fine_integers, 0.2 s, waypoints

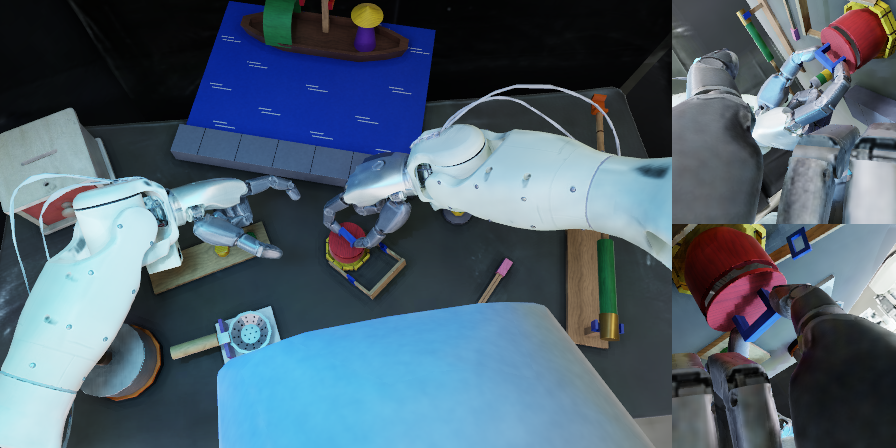R 428 -6 68, -40 32 -86, -73 -67 9, 29, tips -42 -78 198, -40 -115 198, -20 -77 98, -1 -80 91, 17 -86 81. L 426 103 135, -42 -72 -56, 91 -29 -30, 93, tips -63 48 198, -64 156 196, -20 75 101, 1 78 94, 18 84 83. Camera 173 44 791, 36 -4 -93, -11 -99 0
42800,-623,6831,-26458,12029,7810,2883,-4187,-7774,19808,-3992,-11502,19816,-2021,-7684,9834,-56,-7996,9137,1684,-8631,8091,42615,10342,13450,19214,16454,-12694,9274,-6260,4764,19796,-6370,15576,19647,-2033,7532,10064,51,7781,9449,1830,8391,8286

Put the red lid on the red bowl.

42809,-647,6330,-26403,11991,7816,0,-4193,-7757,19815,-3981,-11475,19808,-2026,-7691,9826,-58,-7999,9134,1684,-8631,8091,42603,10327,13455,19218,16465,-12701,9462,-6243,4817,19808,-6322,15489,19674,-2033,7532,10065,48,7784,9445,1830,8392,8286
